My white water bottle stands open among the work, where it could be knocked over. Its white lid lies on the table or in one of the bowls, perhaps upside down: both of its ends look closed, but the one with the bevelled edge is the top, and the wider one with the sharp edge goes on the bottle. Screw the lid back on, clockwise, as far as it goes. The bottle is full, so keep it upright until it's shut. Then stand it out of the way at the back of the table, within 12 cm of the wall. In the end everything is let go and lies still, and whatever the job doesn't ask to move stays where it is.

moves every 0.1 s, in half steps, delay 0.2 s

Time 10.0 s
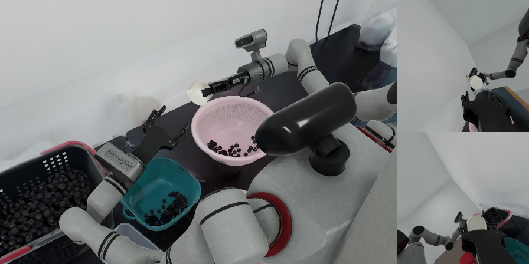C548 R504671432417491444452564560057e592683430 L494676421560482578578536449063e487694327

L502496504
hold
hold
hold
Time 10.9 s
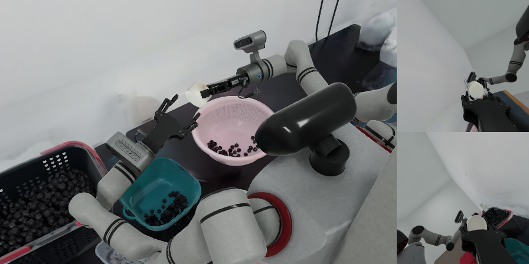C548 R503671431418490444452564560057e592683429 L499673426563478574576538447063e488694332

R493504495 L507500507e493498489
R493504495 L507500507e492498487
R493504493e508502501 L505500505
R493504493e510502503 L505498507
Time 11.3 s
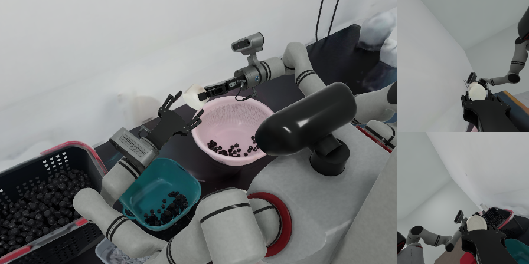C548 R502672429418490444452564560057e591684428 L501673428563478574576538447063e488694332

R494502499 L507498507
R496502500 L507500505
L506500503
R498500498 L504500504e490496487
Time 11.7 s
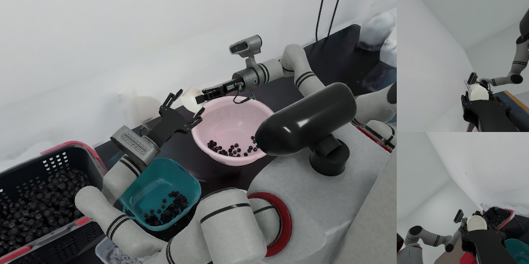C548 R501672427418490444452564560057e592685427 L502672429563478574576538447063e487694331

L504500504500500500480e490496487
L498502500500498500480
L500502500500500500486
L500500500500500500486
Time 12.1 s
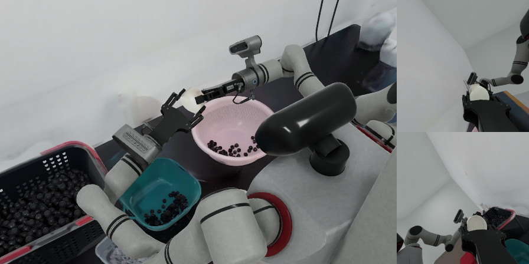C548 R500672427418490444452564560057e592685427 L503672429563478574576538447058e486694330

L500500500500500500486
hold
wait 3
R498502502500500500514
R498502502500500500507
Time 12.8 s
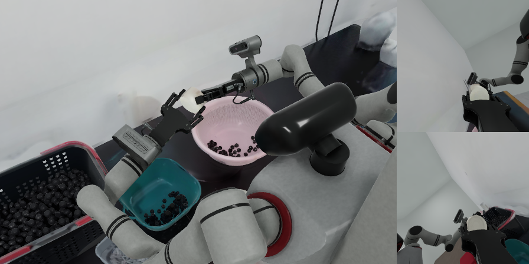C548 R500672427418490444452564560057e592685427 L503672429563478574576538447057e486694330

R500500500500500500505
hold
hold
hold
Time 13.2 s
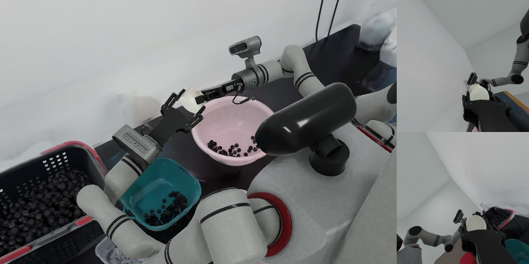C548 R500673427417490444452564560062e592685427 L503672429563478574576538447057e486694330

R507496505 L493502495
R512496513 L488504487
R512494517 L486506486
R512494513 L486504488
R509494509 L489502489
